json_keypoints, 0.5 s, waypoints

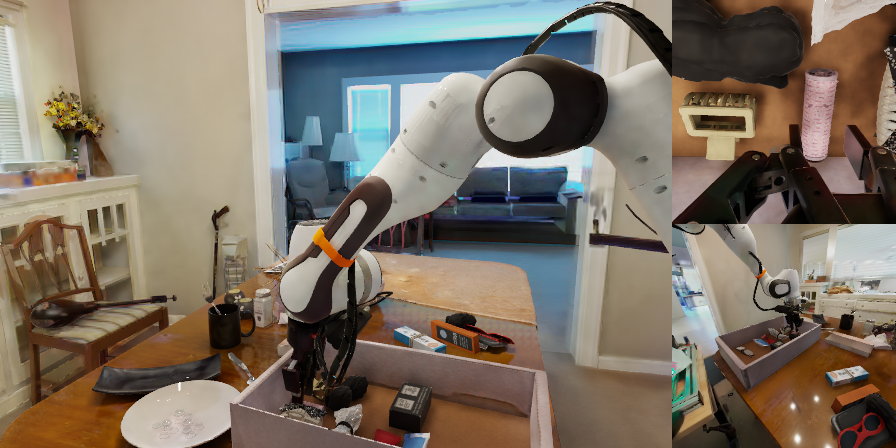R 636 -124 46, 8 1 -100, -11 99 0, 37. Camera 197 548 539, 47 -86 -19, -88 -48 -1
{"arm": {"points": [625.9, -124.7, 166.1, 638.9, -151.9, 46.5, 632.8, -95.3, 46.5]}}

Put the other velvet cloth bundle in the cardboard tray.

{"arm": {"points": [593.4, -157.5, 287.0, 602.1, -205.4, 167.2, 602.1, -109.2, 167.4]}}
